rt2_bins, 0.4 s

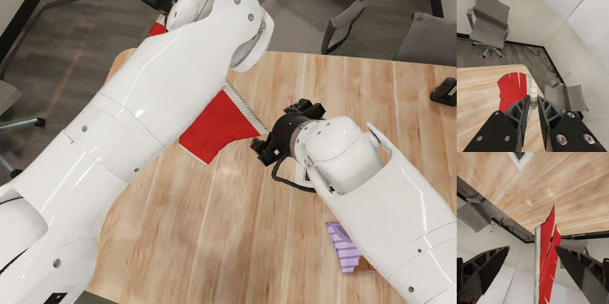R 472 -57 472, 58 41 -70, -76 59 -29, 82. L 535 127 632, 64 44 -63, 77 -37 52, 11. Camera 90 -53 1054, 45 10 -89, 21 -98 0

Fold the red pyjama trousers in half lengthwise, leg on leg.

0 135 133 119 128 128 128 0 128 128 128 128 128 128 255
